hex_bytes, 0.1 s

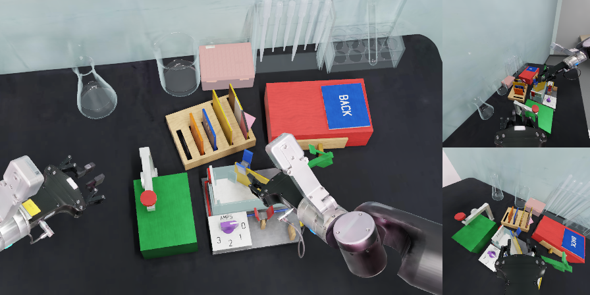R 79 934 384, -47 57 68, 79 -7 61, 44. L -210 851 344, 63 42 65, 66 16 -74, 17. Camera 1084, 0 91 42, 100 0 0

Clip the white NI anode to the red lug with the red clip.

72C7BE78D6B08748FC5C9800800800800800800BC5
